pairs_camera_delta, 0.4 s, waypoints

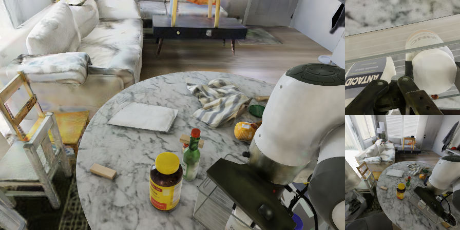R 161 215 494, -6 78 62, -61 -52 60, 46. Camera 569, 6 -78 -62

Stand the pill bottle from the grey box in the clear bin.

position x=-2 y=+3 z=+5 rotation rx=-0.2 ry=-0.4 rz=-0.5 grip=-41
